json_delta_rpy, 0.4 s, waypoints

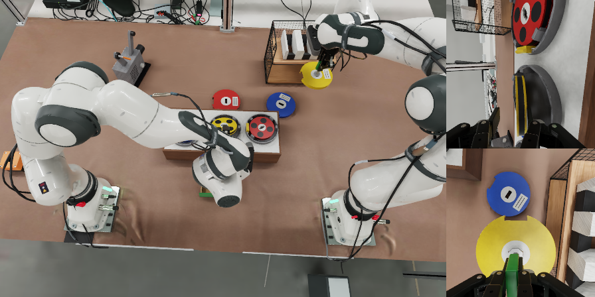R 530 -393 234, 0 0 -100, 99 15 0, 14. L 237 -10 168, 88 5 -47, -46 -2 -89, 42. Camera -248 -16 1116, 40 1 -92, 5 -100 1

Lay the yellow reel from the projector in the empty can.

{"right": {"grip": 0.00}, "left": {"position": {"x": 7.3, "y": -1.8, "z": -13.7}, "rotation": {"roll": -0.4, "pitch": 0.5, "yaw": -0.1}, "grip": 0.68}}
